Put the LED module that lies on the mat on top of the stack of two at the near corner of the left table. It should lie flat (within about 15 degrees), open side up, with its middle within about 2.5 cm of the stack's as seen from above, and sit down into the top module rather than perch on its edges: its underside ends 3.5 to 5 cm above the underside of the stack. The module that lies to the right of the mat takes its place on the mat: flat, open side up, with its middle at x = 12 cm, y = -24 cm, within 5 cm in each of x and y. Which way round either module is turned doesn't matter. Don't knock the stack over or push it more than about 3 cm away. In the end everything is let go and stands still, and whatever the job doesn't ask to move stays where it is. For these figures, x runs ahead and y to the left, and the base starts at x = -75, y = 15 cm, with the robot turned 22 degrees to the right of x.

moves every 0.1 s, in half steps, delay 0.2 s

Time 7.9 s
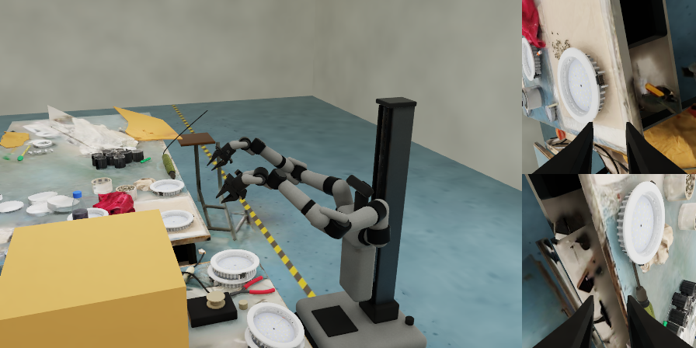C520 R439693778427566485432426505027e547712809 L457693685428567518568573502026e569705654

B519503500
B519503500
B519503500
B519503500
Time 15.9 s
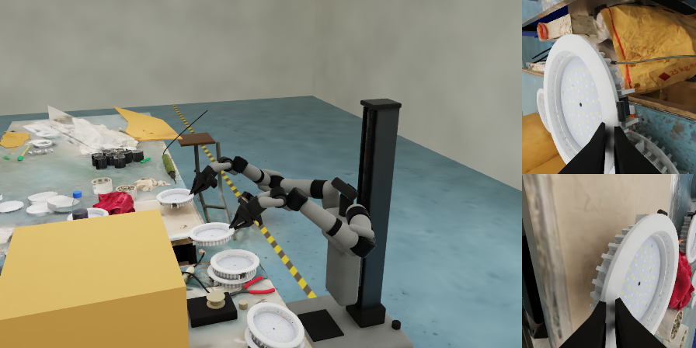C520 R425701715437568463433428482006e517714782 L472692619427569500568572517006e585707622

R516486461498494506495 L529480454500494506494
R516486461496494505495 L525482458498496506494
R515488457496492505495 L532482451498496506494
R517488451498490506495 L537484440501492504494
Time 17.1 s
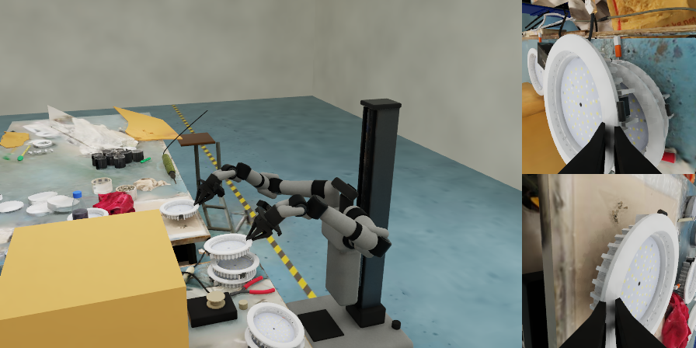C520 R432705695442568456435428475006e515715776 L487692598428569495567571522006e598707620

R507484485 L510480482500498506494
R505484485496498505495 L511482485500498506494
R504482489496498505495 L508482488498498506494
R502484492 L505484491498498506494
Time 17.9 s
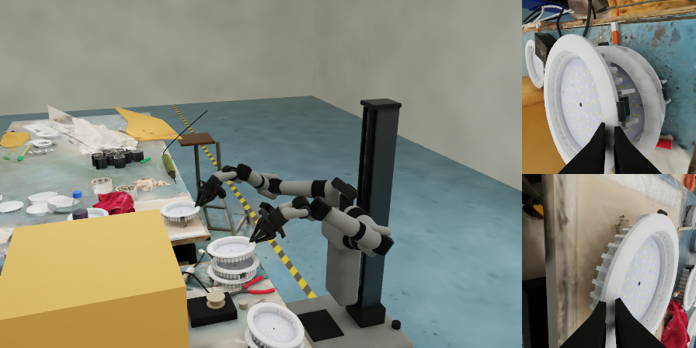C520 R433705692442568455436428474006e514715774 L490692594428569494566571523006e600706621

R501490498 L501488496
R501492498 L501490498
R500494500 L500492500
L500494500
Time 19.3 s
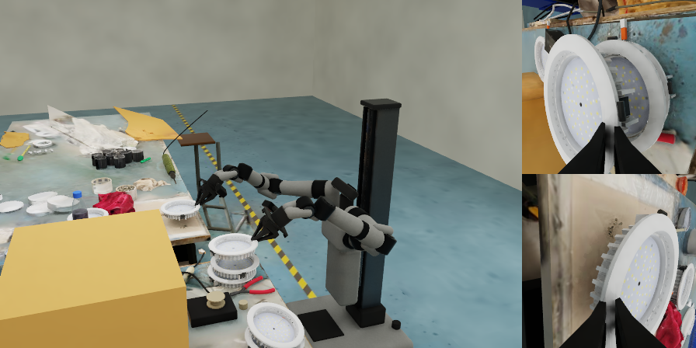C520 R434703691441566454438426474006e514715774 L491690592424565495562574525006e603705621

R497520503 L502526501502502499494
R497518503 L501524502
R496518505 L499526502503500497494
R496520507504502499495 L499526504
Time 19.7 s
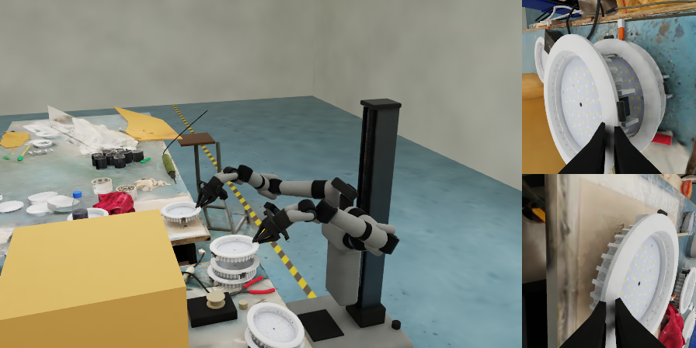C520 R435705690442567454438427472006e514715774 L492691592423564496561575526006e605705621

R496518505 L499524502502500499494
R496518505 L499526502
R496520505 L499528502
R496518505 L499524502
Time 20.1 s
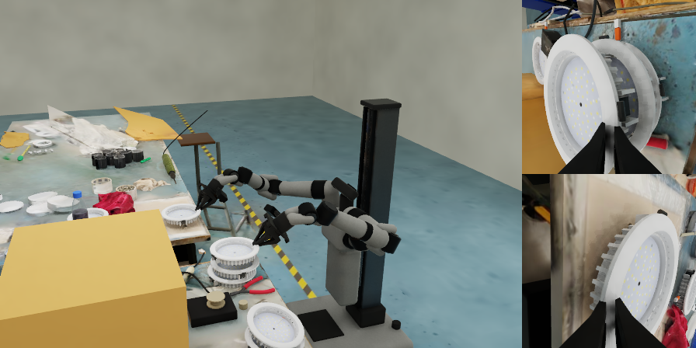C520 R434708690442568455438427472006e514716775 L492694592423564497561575527006e606704622

R496518507 L499524504
R496520507 L499526504
R496518505 L498526506
R496518505 L499526504
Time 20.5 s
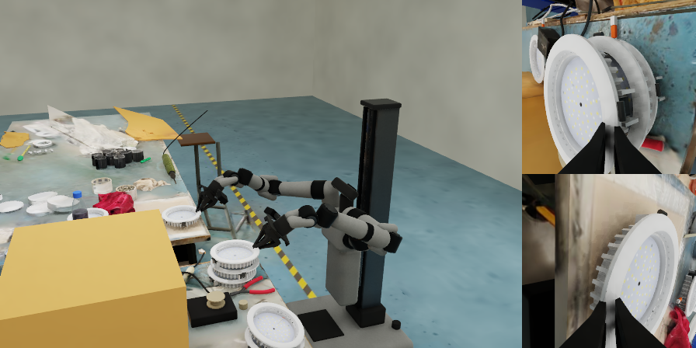C520 R434710690442567455438427471006e514717775 L492696592423564496560575528006e608704622

R496520505 L499526504
R496518505 L499524504
R496514505 L499520504
R496510505 L499514504
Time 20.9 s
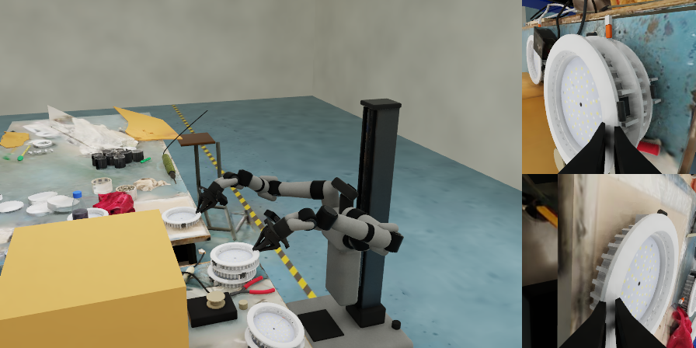C520 R434711690442567455438427472006e514718776 L492698592423564496560575528006e609704622

R498510506 L499512504
R499506504 L499514504
R499504504 L499512504
R499504502 L499506502
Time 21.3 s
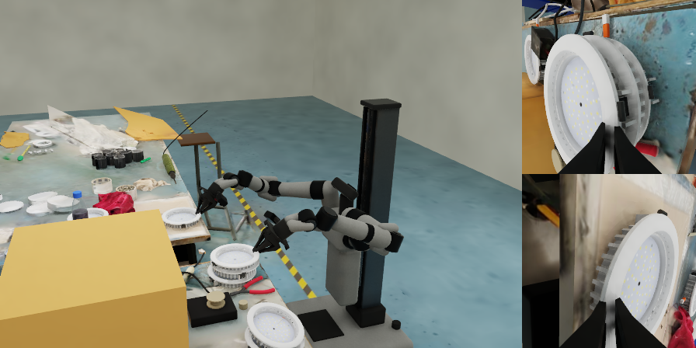C520 R434712691441567455438427472006e514718776 L492699592423564496561574527006e609704622

hold
hold
hold
R498500499500500500514 L496496499501500498514
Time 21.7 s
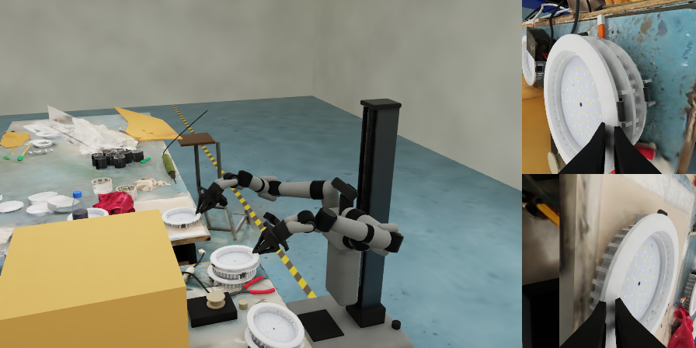C520 R434712691441567455438427472006e514718776 L492701592424565497562574527006e609704622

R494496498500500500514 L492492498502500499513
R504488501500500500511 L504486499502500501511
R517478507 L518478501
R533460510 L533460508
R545446512 L542446513
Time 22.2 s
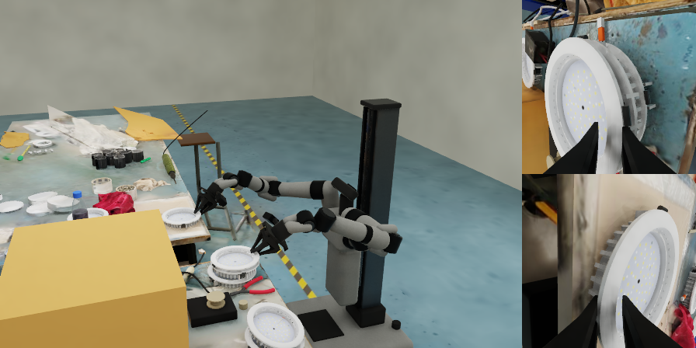C520 R434712691440567456438427472019e514718777 L492700592424565498562573528017e608704622

R546428512 L541428515
R545420512 L542420513
R527448506 L525448506
R513480500 L509482497
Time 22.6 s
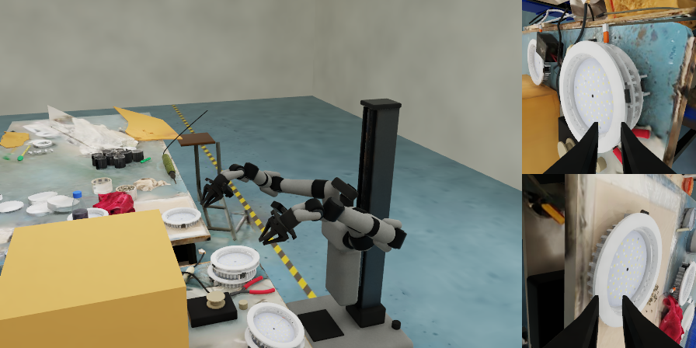C520 R441701694440567456438427472019e516713779 L499690595425566498563573527018e612701624

R504504499
R504510499 L499508496
R502508499 L499508496
R502506501 L499508496
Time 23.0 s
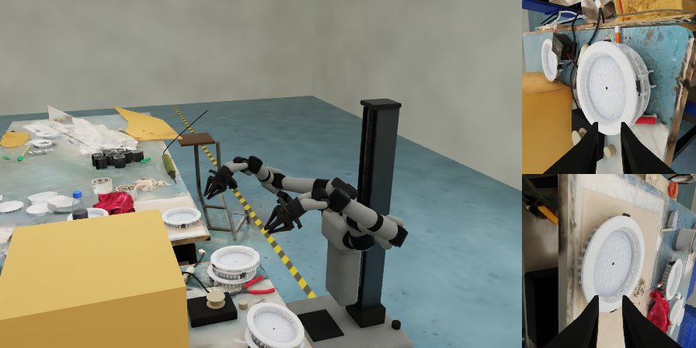C520 R443695694439565455440425473019e518710779 L502682596423564497561575526018e613700625

R503504497 L499506496
L499504498
hold
hold
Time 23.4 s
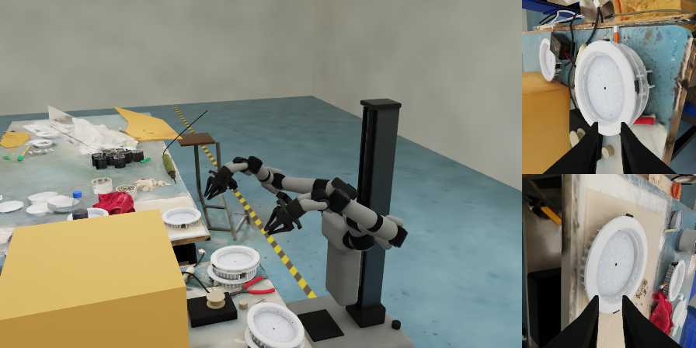C520 R444695694440566455439426472019e518710779 L502683596423564497561574527018e613700625

hold
hold
hold
hold
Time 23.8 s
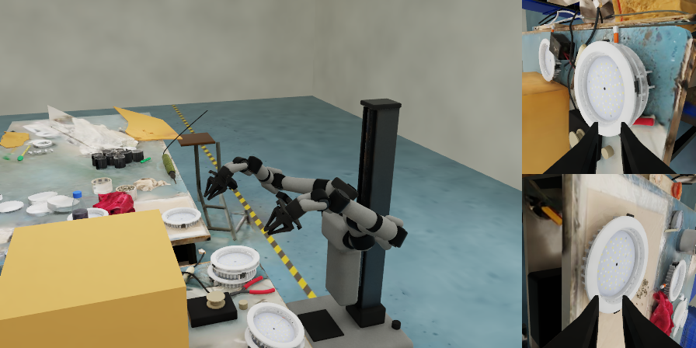C520 R444695694440566455439426472019e518710779 L502683596423564497561574527018e612700625

hold
hold
hold
hold
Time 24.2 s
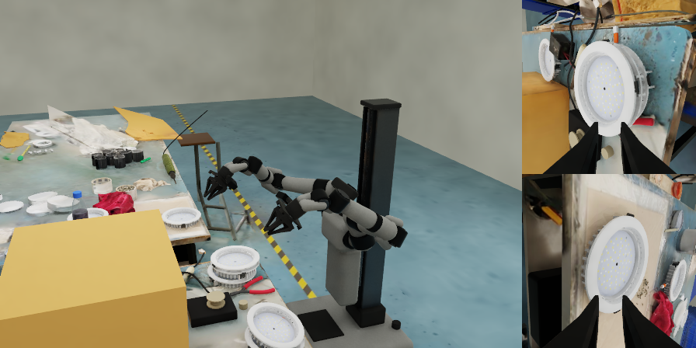C520 R444696694440567455439426472019e518710779 L502683596424564497561574527018e612700625

hold
hold
hold
hold
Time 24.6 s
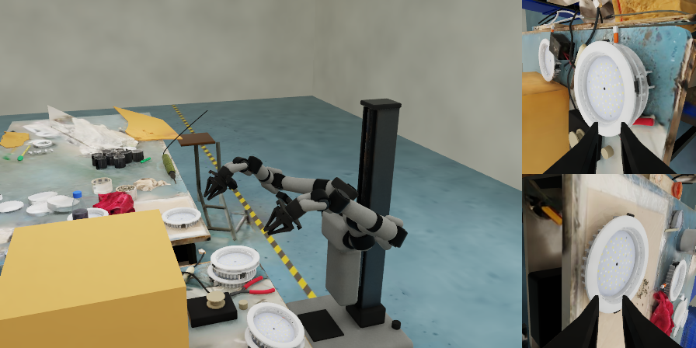C520 R444696694440567455439426472019e518710779 L502683596424564497561574527018e612700625

done
